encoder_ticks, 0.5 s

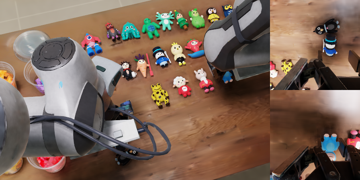R joints -5 9 -1 -154 2 163 -11, 406 -343 25, -1 1 -100, -6 100 2, 38. L joints -28 -2 -16 -155 -27 159 -17, 308 4 90, -2 -20 -98, 3 98 -20, 53. Camera -20 44 864, 47 -14 -87, -28 -96 0
1991,2152,2040,299,2073,3899,1925,38,1733,2024,1866,280,1738,3861,1855,53

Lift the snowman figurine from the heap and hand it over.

1990,2093,2037,309,2066,3831,1929,50,1732,2150,1810,284,1559,4012,1961,53
